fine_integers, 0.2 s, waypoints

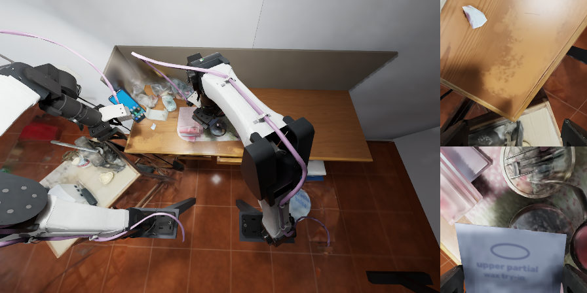R 400 11 124, 6 10 -99, 80 -60 -1, 66. L 334 353 143, 6 -12 -99, -85 -53 1, 62. Camera 136 -45 579, 31 1 -95, 3 -100 0
40020,1065,12437,-27480,-13811,-1571,6566,33425,35263,14284,26762,-14917,1706,6204

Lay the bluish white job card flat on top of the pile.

39126,4071,13621,-27375,-14115,-1774,6138,33424,35265,14284,26763,-14916,1706,6226
